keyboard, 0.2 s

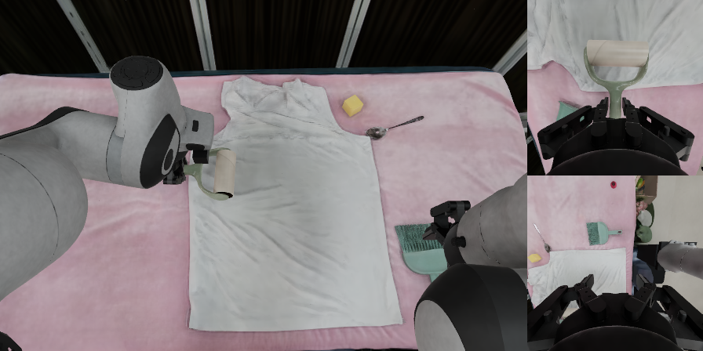R 239 529 75, 1 100 -2, 1 -2 -100, 85. L -181 739 318, -3 100 0, -2 0 -100, 28. Camera 846, 0 93 38, 100 0 0

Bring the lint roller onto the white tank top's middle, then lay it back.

L> a20 x27
